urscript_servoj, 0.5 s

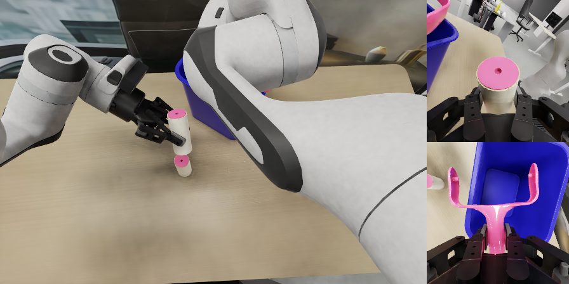R joints 27 -5 -15 -121 -5 126 -97, 554 -114 321, 17 -1 -99, 90 -40 16, 21. L joints 24 10 -23 -123 -51 91 57, 437 30 270, -39 -82 -42, -84 14 52, 40. Camera 174 -38 862, 37 -1 -93, -3 -100 0
servoj([0.4733, -0.0906, -0.2627, -2.1205, -0.0787, 2.2004, -1.6900]) # right
rq_move(191) # right
servoj([0.4139, 0.1702, -0.4032, -2.1483, -0.8905, 1.5849, 0.9908]) # left
rq_move(134) # left

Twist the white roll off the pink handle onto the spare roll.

servoj([0.4495, 0.2220, -0.2763, -1.7508, 0.0572, 1.9834, -1.5980]) # right
rq_move(254) # right
servoj([0.4248, 0.1059, -0.3994, -2.3126, -0.9645, 1.7645, 1.3748]) # left
rq_move(255) # left
